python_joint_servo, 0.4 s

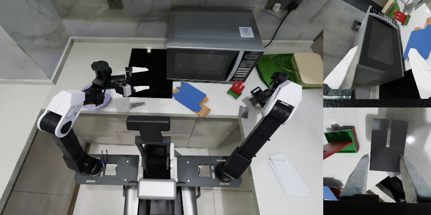R joints -32 125 -85 36 9 26, 366 -514 76, 31 2 -95, -79 -56 -26, 49. L joints -20 104 -52 -44 -57 66, 329 67 294, 23 -97 -12, -47 0 -88, 77. Camera -147 -36 888, 49 3 -87, 4 -100 -2
right.servo_j([-0.553, 2.175, -1.475, 0.630, 0.164, 0.448])
right.gripper.move(0.049)
left.servo_j([-0.343, 1.812, -0.914, -0.769, -0.997, 1.156])
left.gripper.move(0.077)

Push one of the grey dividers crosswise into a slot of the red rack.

right.servo_j([-0.574, 2.229, -1.740, 0.913, 0.311, 0.662])
right.gripper.move(0.039)
